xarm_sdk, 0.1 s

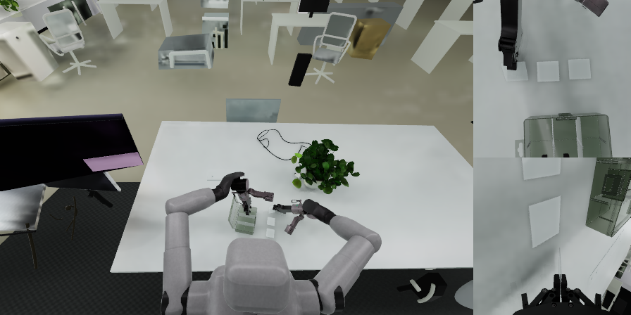R 489 -219 35, 35 67 -66, 14 66 74, 1. L 449 -50 125, -6 -26 -96, -97 23 0, 21. Camera -60 59 1201, 64 -4 -77, -3 -100 2
right.set_servo_cartesian([488.7, -219.4, 34.9, 131.5, 7.9, 158.9])
right.set_gripper_position(7)
left.set_servo_cartesian([448.8, -49.8, 125.3, 179.8, -15.2, -103.2])
left.set_gripper_position(254)

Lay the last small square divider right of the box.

right.set_servo_cartesian([487.3, -222.3, 31.4, 131.9, 8.1, 158.5])
right.set_gripper_position(337)
left.set_servo_cartesian([448.4, -53.9, 107.4, 180.0, -15.2, -103.3])
left.set_gripper_position(246)
